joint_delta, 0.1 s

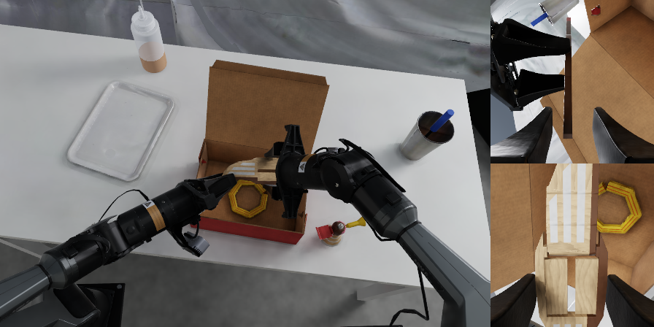R joints 28 91 -67 14 43 109, 291 -27 194, 30 44 -84, -91 -11 -39, 53. L joints -37 66 -23 26 -27 101, 248 59 212, 66 -72 -22, 29 52 -81, 33. Camera -2 14 851, 42 2 -91, 14 -99 5

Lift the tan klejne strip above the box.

R500500500500500500489 L484542476447481540499
